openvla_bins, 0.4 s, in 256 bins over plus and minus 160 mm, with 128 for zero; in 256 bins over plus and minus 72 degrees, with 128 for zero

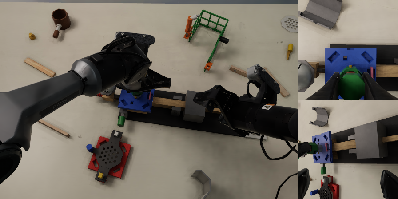R 141 18 604, -52 -13 84, 71 49 51, 90. L -31 -41 673, 3 11 99, 99 15 -5, 28. Camera 705, 1 -44 -90

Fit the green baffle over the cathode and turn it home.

128 128 128 128 128 128 229 130 131 127 134 124 129 0
